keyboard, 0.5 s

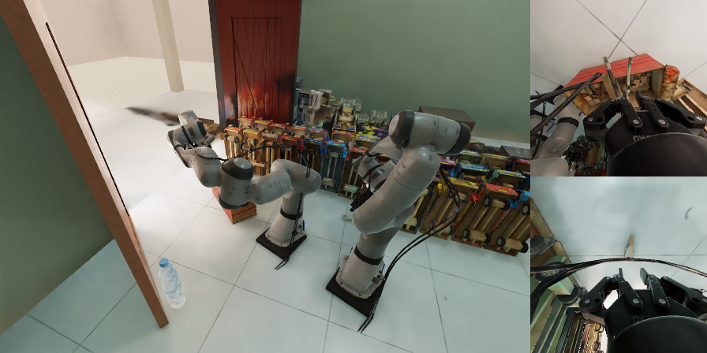R 484 891 1022, -38 91 16, -38 0 -93, 43. L -283 725 1175, 30 95 8, -26 0 97, 26. Camera 980, 0 56 83, 100 0 0

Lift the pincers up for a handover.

L> d12 f35 w4
